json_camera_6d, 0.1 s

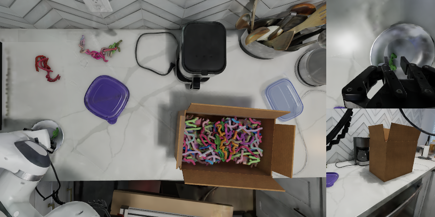R -453 120 913, 0 4 100, -84 -54 2, 30. Camera 967, 3 -3 -100
{"arm": {"position": [-0.453, 0.120, 0.913], "rotation": [-0.538, 0.842, -0.036, -0.843, -0.537, 0.020], "gripper": 0.030}}

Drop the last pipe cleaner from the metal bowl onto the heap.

{"arm": {"position": [-0.455, 0.122, 0.926], "rotation": [-0.501, 0.865, -0.038, -0.865, -0.501, -0.010], "gripper": 0.030}}
